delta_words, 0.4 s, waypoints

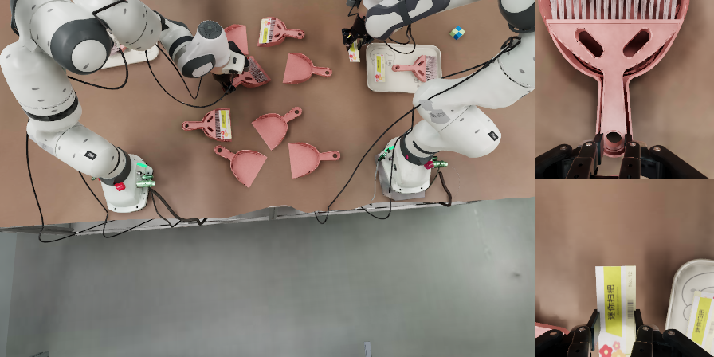R 328 1081 766, -6 100 -3, 100 6 7, 39. L -176 1145 624, 0 100 0, 59 0 -81, 24. Camera 1161, -1 98 22, 100 1 0

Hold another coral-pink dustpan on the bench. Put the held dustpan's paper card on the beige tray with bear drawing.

R right 90 near 30 tipaway 1 cw 1 tipright 3 close 39 L tipaway 0 close 24
